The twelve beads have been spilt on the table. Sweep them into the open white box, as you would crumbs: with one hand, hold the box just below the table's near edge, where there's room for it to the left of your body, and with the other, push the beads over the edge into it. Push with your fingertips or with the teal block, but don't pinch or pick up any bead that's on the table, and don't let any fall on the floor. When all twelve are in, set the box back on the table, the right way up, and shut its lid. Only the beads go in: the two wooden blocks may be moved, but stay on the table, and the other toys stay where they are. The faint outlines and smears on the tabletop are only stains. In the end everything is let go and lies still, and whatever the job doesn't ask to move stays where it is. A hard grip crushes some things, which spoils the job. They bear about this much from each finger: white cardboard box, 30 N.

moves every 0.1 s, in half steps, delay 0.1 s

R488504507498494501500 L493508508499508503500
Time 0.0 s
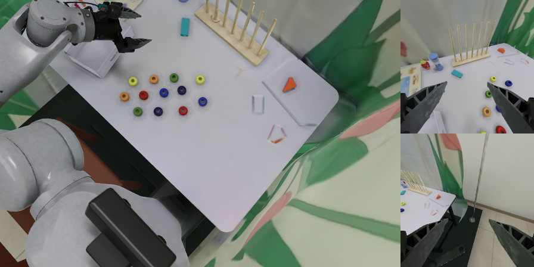C580 R607658219533559574592498460079e525622123 L464692361573560531540500408079e375645279

R474508516498488501500 L485516515498516505500
R444518536494474501500 L469534535497532515490
R419530552490462503500 L459546547495548521490
R398536563488452504493 L449550561499552523486
R387540569486446503493 L468548546499544519491
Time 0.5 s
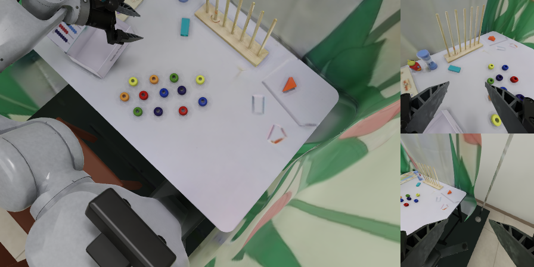C580 R595662226517563576598497480077e528620124 L458700367573568508511499401068e378637293

R429526545492466502500 L463530542500528518495
R427526546492466502495 L455520540505522518491
R451518528493478499500 L463518538505522518491
R427524546491466500500 L465524546505536522495e577586538
R404534558488454499500 L468522560509540525491
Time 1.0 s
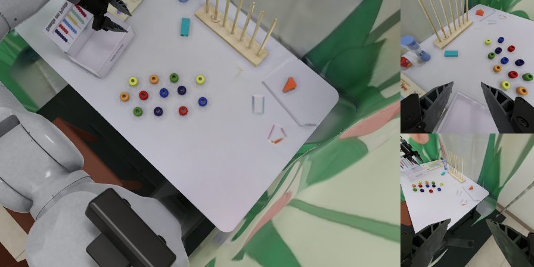C580 R576668238494569572599498511069e538617128 L446709375559580489482499402054e390629313

R378540574487444498500 L461522568512542532491e614536562
R393536563489450497494 L460516566518538538487
R408530553490456498494 L460508562522530538491
R439520535493472499500 L467504540518520529492
R463512520496484500500 L478502523512512519500
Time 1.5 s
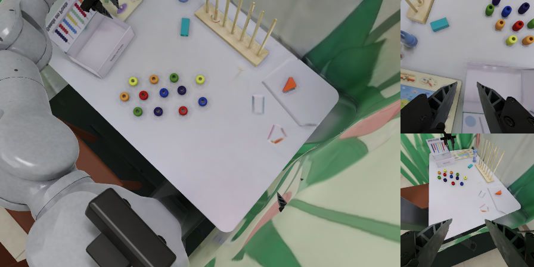C580 R553676252470576558588498548063e555615140 L433715389525596486451500413037e409637322

R484506508497492499500 L490500510506508511500
R494504501 L496498505
hold
hold
hold
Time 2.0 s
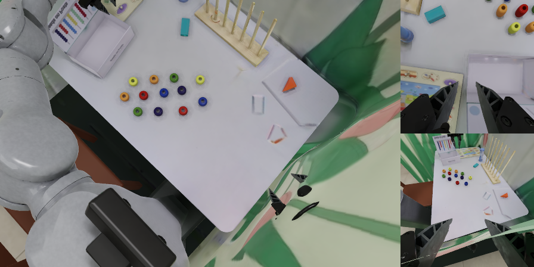C580 R550677254467577555585498553063e558615143 L431715391518598489447500415034e410637323

hold
L505510497
L508520494501500502500
L511540487502500504488
L512552485503502505488
L510552485500502504485
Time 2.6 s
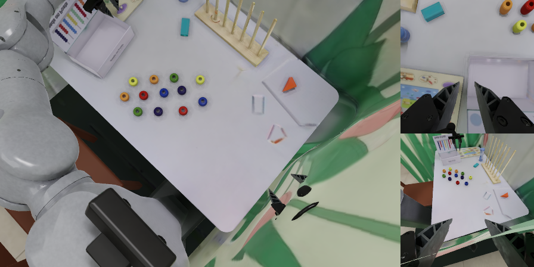C580 R550677254467577555585499553063e558615143 L433720390516598491447501415027e410638322

L508546489499500503491
L504532495500500500492
L503524496500500500495
L499512498
L499504498e497492504
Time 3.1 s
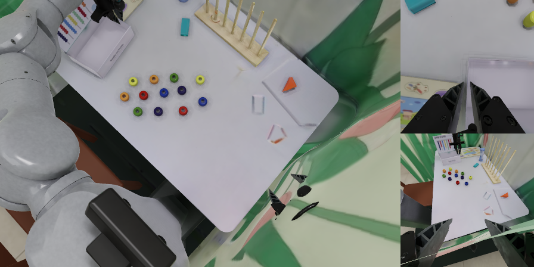C580 R550677254467577555585499553063e558615143 L434729388515598491447500415011e412641322

Le496490502
L496498502
hold
hold
hold
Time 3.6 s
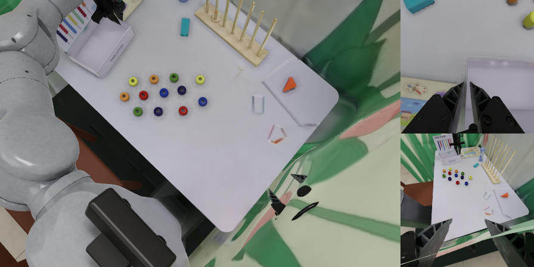C580 R550677254467577555585499553063e559615144 L434729388515598491447500415011e412640322

hold
R492502506 L500502500500500500495
R485504510499498498500 L500502500500500500495
R464508521496490497500 L500500500500500500495
R449510532496486497500
R426516544494480497494
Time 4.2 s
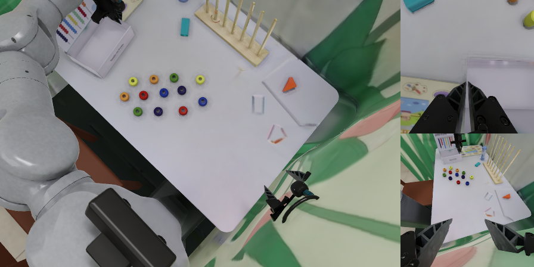C580 R545679258466578552582498557063e563615150 L434729388515598491447500415003e411640322

R413520549491478496494
R402520554490474494493 L500488500500500500504
R401522557492474493500 L500476500
R399520558494472492495 L499458498
R403520556492472493500 L504446495
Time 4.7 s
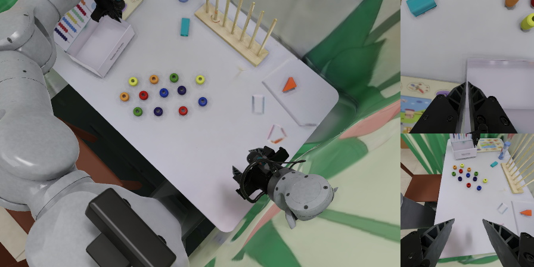C580 R523685271462584539570499571053e574615176 L435725388515598491447500415003e409638322

R404520558494474492495 L522462482500496500500
R402520559494474492500 L539482466500494500500e464472492
R398520556494474492495e484494653 L561496445500494500500e465474489
R402520559495474491500e470484652 L571500433501492502500
R406522557494474489495 L584502424500492500500
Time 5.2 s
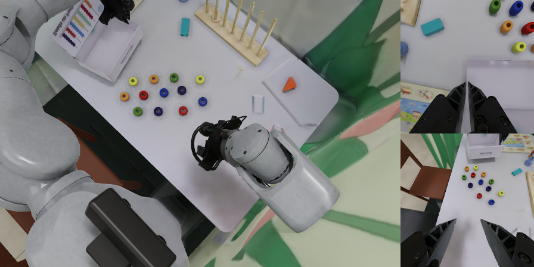C580 R500690285462589525554500584045e573616211 L448719378516598493454501411003e402633320

R407520559494476489500 L588502422498492501500
R403520556495476491495 L590500423500492500500
R403520556497474490500e412468624 L595500423500492500500
R411528550497478490500e406468609 L592500422500492500500
R423536547498480488500 L592500426499492498500
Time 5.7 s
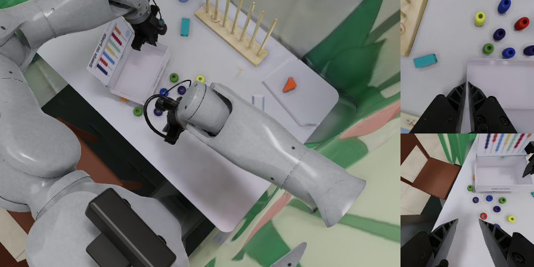C580 R480696298464592515538500592040e560614239 L468719361516599494463500407003e401634319

R443542530499488494500 L576500439499494498500
R459546517499494498500 L564498450501496497500
R480536504e472504519 L540498470
R488520502e481494512 L525498482500498500500
R499506503 L512498496
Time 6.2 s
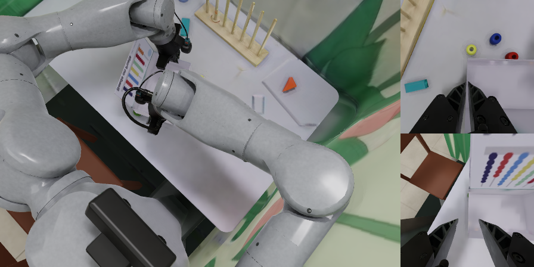C580 R469705303466594510531501595039e546614251 L483720348517598495468500405003e405640319

L505498497
hold
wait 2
R496508502502500499494
R495518503502498499494
R487536500500498500488
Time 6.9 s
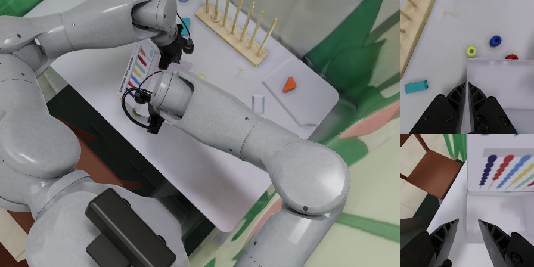C580 R469707304467594512531499595034e544615252 L484719348517598495468500405003e406640320

R485548501500500500489
R482548500500500500488
R483542502498500501490
R486530503498500501490
R491520500500498500494
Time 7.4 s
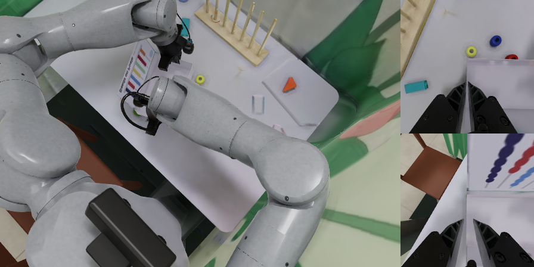C580 R466717305467594511531499595014e541620254 L484719348517598495468500405003e406640320

R496510500
R497504499
hold
hold
R499502498500500500495
R498502496500500500495
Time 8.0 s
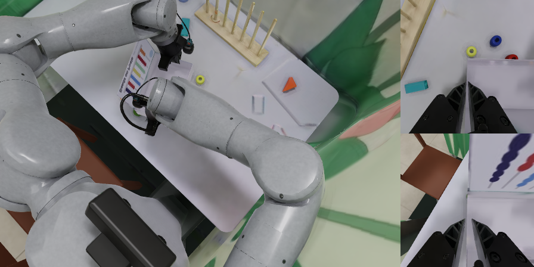C580 R465718305467594511530499595010e540622255 L484719348517598495468500405003e406640320

R499500498500500500495
hold
hold
hold
L500500500500500500514
R500500500500500500504 L500500500500500500513
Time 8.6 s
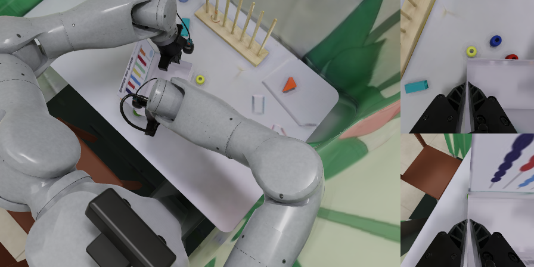C580 R465719305467594511530499595003e540622255 L484719348517598495468500405005e405640320

L498480501500500500512
L495458503500500500505
L495440512501494497508
L495434516500488496506
R496500493500496500500 L499458528501468493507
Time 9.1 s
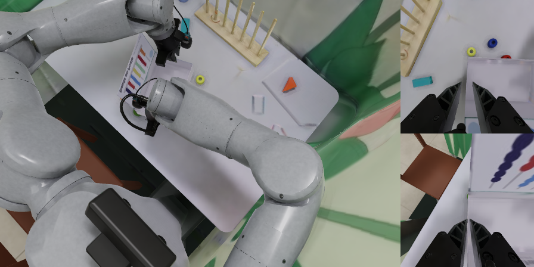C580 R465719305467594511530499595003e539622255 L483711349517598495471500404022e404637320

R493500486500490500500 L506482537500452491500
R486500469500480500500 L506502537497446490506
R482500457499472498500e498496501 L509504538499444489500
R475500443499462498500e493496504 L506508533502446490505
R466500436498458501500 L496508548505436493500e490440512
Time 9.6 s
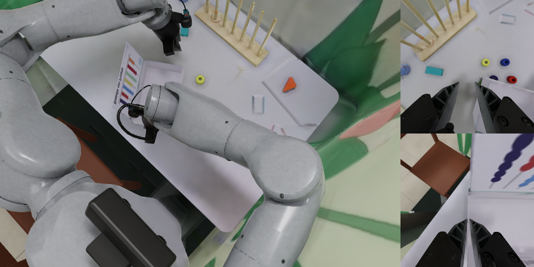C580 R461719296466594504510499600003e538620255 L487708357528596503514500401032e401634320

R466502427500454500500 L491514548504426491506e489472501
R470502430502452499500 L491522543504422491500e491496496
R469500428500452500500 L491530534505424493506
R470500430499452498500e478504509 L491536525505426493500
R469502428499452498500e478512509 L496536518505430493505
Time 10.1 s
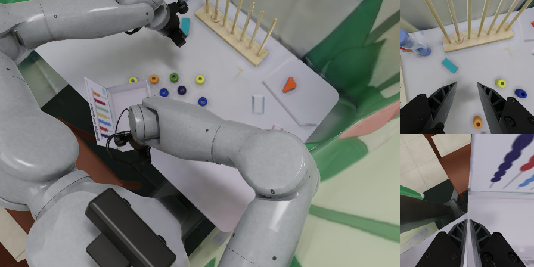C580 R454719280467594491471499596003e534617258 L487710367529593523560501420040e401630320

R459500427499454503500 L500534513505438493500
R462500428500454500500 L507528512506444494505
R470502430499454498500 L507528512506446494500
R475502443500462500500e480526504 L509528513508446494506
R481502456500472500500e491538500 L506528515509446495500
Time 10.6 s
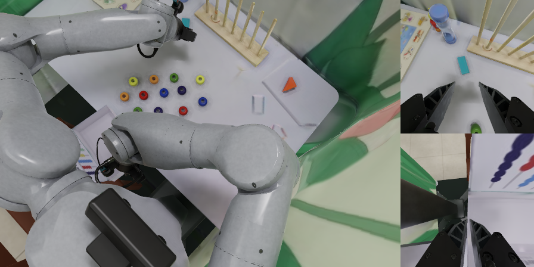C580 R446719263474594478435499576003e526618260 L487717373515589544594501465047e405638320

R479498468497484504500 L508522507505462497500
R485498481498490501500 L508516502502478499500
R494500492e501520497 L504506503502490499500
R496500497e507520496
R495498498
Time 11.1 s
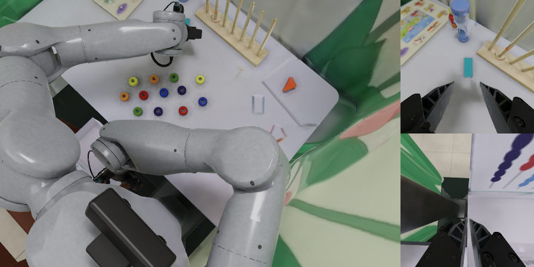C580 R443719257477594475426500568003e525623260 L488721374505587550599500489050e411645320

hold
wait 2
R501512502 L500508504
R501524502 L502514508
R502550499 L501532515498500501496
R499572498e496572484 L503544519
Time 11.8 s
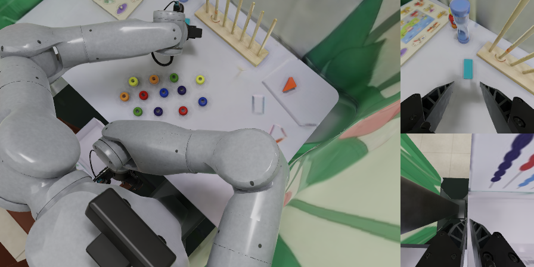C580 R443724257476594475427499568003e525628259 L488724376506586550599500489049e413647319

R498588496e494590476 L502546521498498501492
R494594489 L504544520500498500494
R499588494 L503538519500500500492
R503580501e486566473 L500532513498500501495
R505554504e497558472 L501520511501500502495
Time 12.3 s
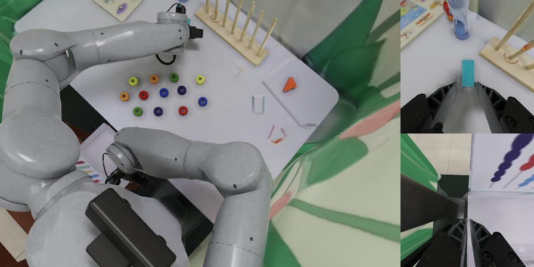C580 R444744258477594476427500568003e522642255 L488733381505587550600500490039e417650319

R504532500 L502514508
R502512504 L503508501
R501504502
hold
hold
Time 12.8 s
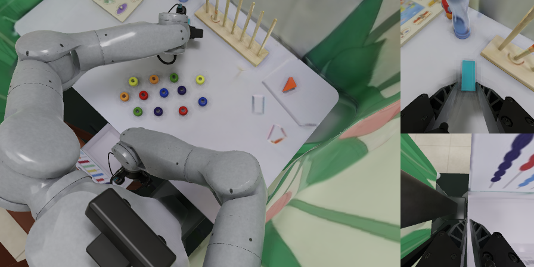C580 R445750259476594475427500568003e521649252 L488735383504586550600501490035e419651319

L502502499498500501494
L500502500498500501494
L500500500499500498487
L500500500500500500487
L497500499500500500487
L499500498500500500494
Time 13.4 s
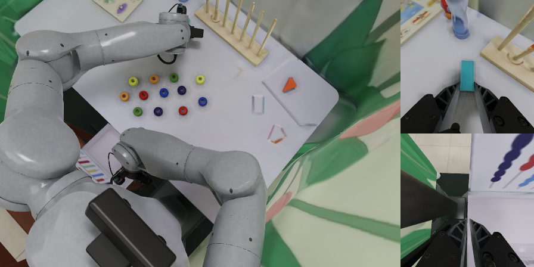C580 R445750259476594475427500568003e521649252 L489735383505586550600500490026e419651319

L497488499500500500494
L496476497500500500494
L493454495500502500504
L493440490499506498500
L492458484501524497500
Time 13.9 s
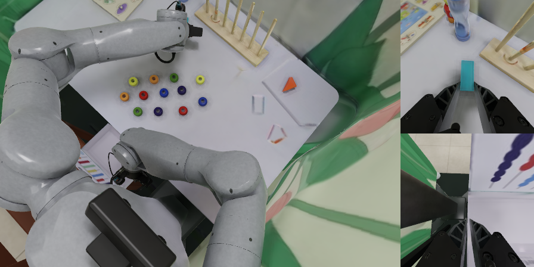C580 R445750259476594475427500568003e521649252 L488729381505587549599500489026e415648319

L489482479502540499500
L482500471501548502500
L483502468501554502500
L480502466500556504500
L478502467500556504500
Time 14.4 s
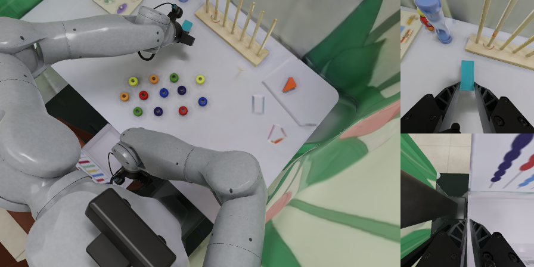C580 R445750259476594475427500568003e521649252 L487725374526586543586499450026e403639319

L482502466501556502500
L480504467501554502500e470474491
L480504467499554503500
L481502469499554503500
L482502471501554502500
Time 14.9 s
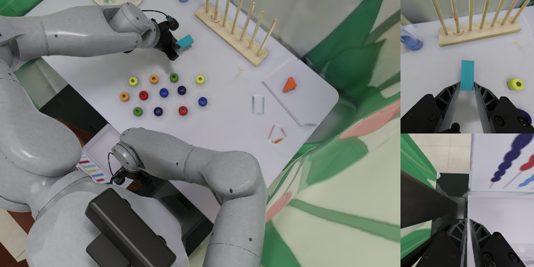C580 R445750259476594475427500568003e521649252 L484726364544587524549500413026e396631317

L485500472500556500500
L485500472500554500500
L486500473503554501500
L490500481503540501500
L494498489500524500500
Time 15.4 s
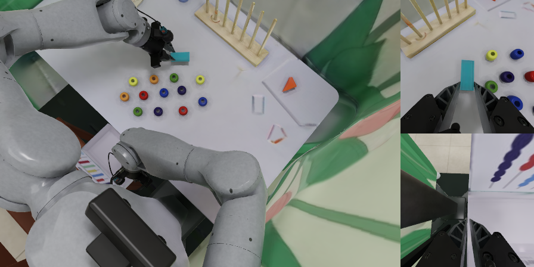C580 R445750259476594475427500568003e521649252 L480726356550587500500500400026e395628317

L499498494500512500500
hold
hold
hold
L505526502499502498500
L510552502499504498500
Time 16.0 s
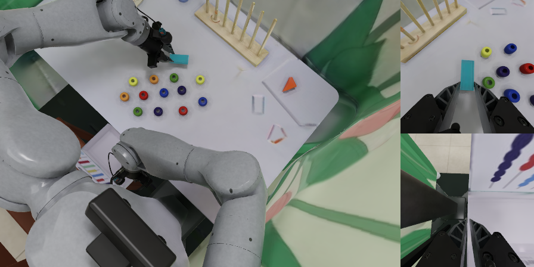C580 R445750259476594475427500568003e521649252 L480727355550587496492500400026e396629318

L506546486500510500500
L503524471500516500500
L501508447498532501500
L502504422498546501500
L496498412500554500500
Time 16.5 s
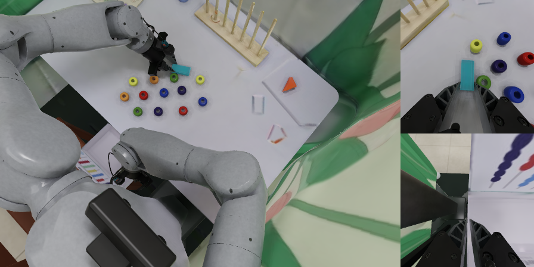C580 R445750259476594475427500568003e521649252 L481734347548587487473500404026e399633318

L485498408500558500500
L471498411500556500500
L462500411500554500500
L450500418498546501500
L440500421498536501500
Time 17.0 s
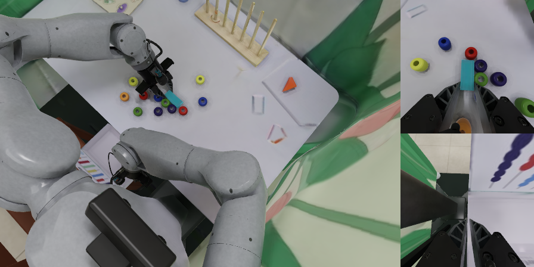C580 R445750259476594475427500568003e521649252 L475734324536587465430501429026e397630318

L429502427498526501500
L424502429498518501500
L420502434499510503500
L418500435
L418500439499496503500
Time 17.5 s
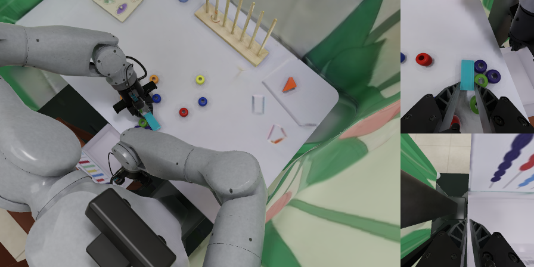C580 R445750259476594475427500568003e521649252 L458734307529586459418501443026e390621314

L416500440499490503500
L432500452499490503500
L449500464497490504500
L482478487
L504456503e504458498
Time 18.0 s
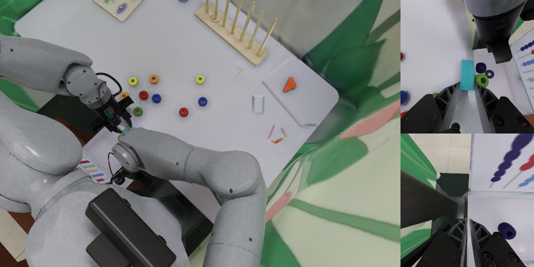C580 R445750259476594475427500568003e521649252 L443733296531587461422500437026e385610311

L524458541502496499500e505472502
L526474561500494500500
L541488594502488499500
L556496618502484499500
L561498628504482498500
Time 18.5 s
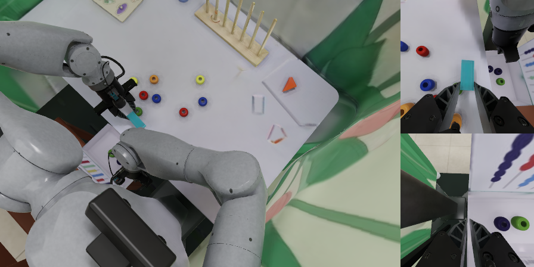C580 R445750259476594475427500568003e521649252 L449726310533586462427499432026e387609311

L564498629503482496500
L563498627501482497500
L564498629502482499500
L559496611503484496500
L552496594503486496500
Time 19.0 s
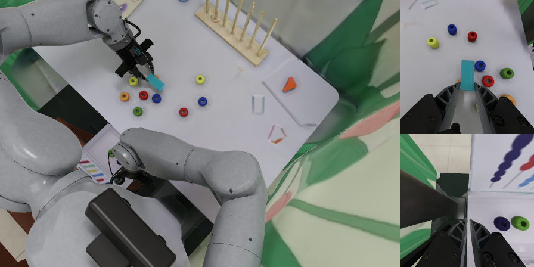C580 R445750259476594475427500568003e521649252 L463727341538587468438499422026e393626316

L532498560502490499500e531548506
L522496538501494497500e519534501
L507500514
L503502505
hold
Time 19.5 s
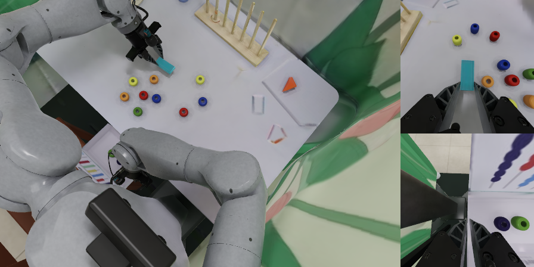C580 R445750259476594475427500568003e521649252 L469726352541586471442500418026e399635318

hold
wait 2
L497526504
L495552503502496499500
L493544488
L486526473
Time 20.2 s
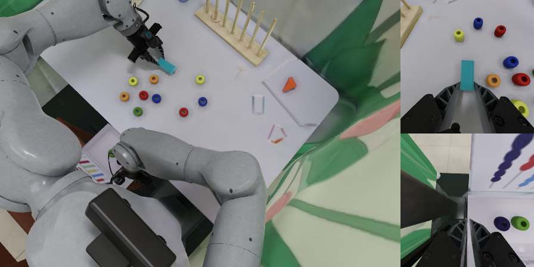C580 R445750259476594475427500568003e521649252 L469732353542586473444501417026e400637317

L476510451
L466504432499498503500
L455504415497502504500
L452504410497506504500
L450504406497510504500
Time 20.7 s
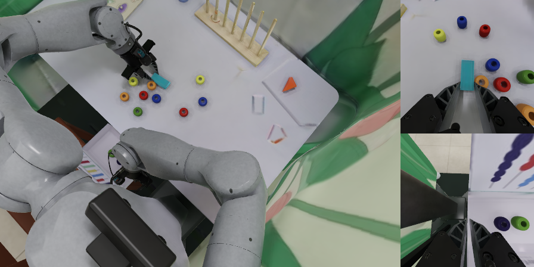C580 R445750259476594475427500568003e521649252 L463733339542586473444502417026e393629315

L450502406498514501500
L449502407498512501500
L445504409497512504500
L443502410497508504500
L443502415496504502500
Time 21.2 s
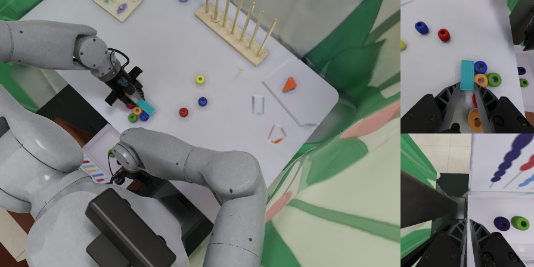C580 R445750259476594475427500568003e521649252 L452734317540586469436502423026e388615313

L441502414
L443502417499502503500
L454500434
L467498450e511476508
L488478481e515466508
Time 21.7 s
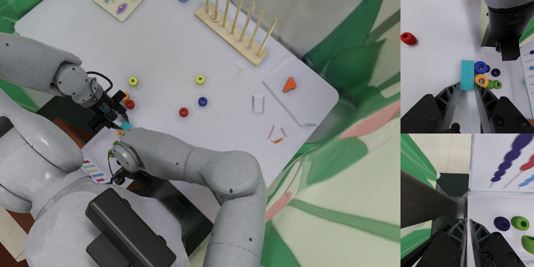C580 R445750259476594475427500568003e521649252 L441734299539587469435502424026e388605312

L500456500
L528460528
L550472544500496500500
L579486564501490497500
L595494577502488499500
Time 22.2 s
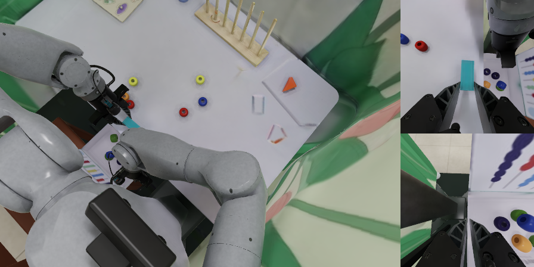C580 R445750259476594475427500568003e521649252 L447727304538587468436499423026e389602313

L607496582501488497500
L610496584502488495500
L611498586502488495500
L612496583500488496500
L614494582500488496500
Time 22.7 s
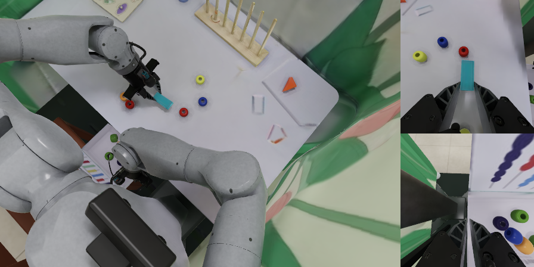C580 R445750259476594475427500568003e521649252 L470727324540587472444499417026e390624314

L615494584502488495500
L614494582502486495500e584602510
L610494580500488496500e597584512
L595494565498490496500
L579494555501490497500
